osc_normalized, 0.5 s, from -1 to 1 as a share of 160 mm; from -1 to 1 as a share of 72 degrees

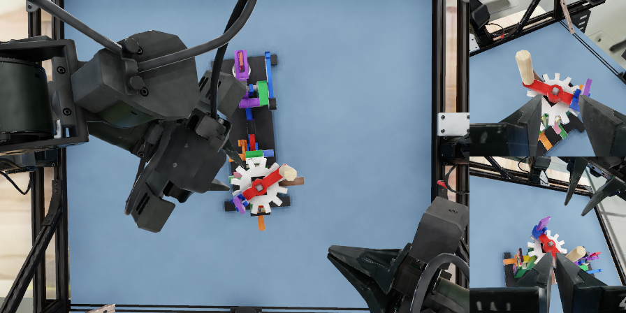R -112 -103 371, 29 74 -61, 94 -11 32, 3. L -25 22 315, -42 -65 -64, -85 53 1, 32. Camera 4 2 697, -2 3 -100, 0 -100 -3

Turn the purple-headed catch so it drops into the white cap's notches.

[0.000, 0.000, 0.000, 0.000, 0.000, 0.000, 0.93, -0.158, 0.022, -0.125, -0.090, 0.069, -0.292, 0.19]
